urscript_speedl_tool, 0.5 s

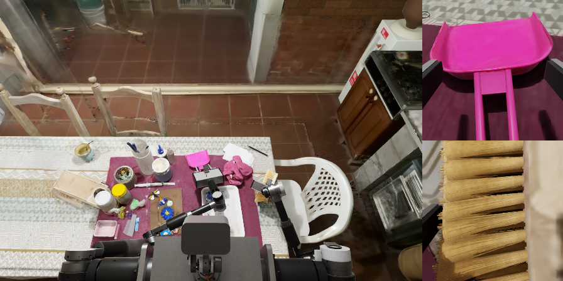R 316 1308 566, 23 86 45, 89 0 -45, 68. L -44 1283 683, -27 52 81, 96 9 27, 65. Camera 1349, 0 83 56, 100 0 0

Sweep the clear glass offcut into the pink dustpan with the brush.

speedl(in_tool([0.000, 0.000, 0.000, 0.00, 0.00, 0.00]), a=5) # right
rq_move(78) # right
speedl(in_tool([-0.005, -0.001, -0.005, 0.08, 0.04, -0.14]), a=5) # left
rq_move(51) # left
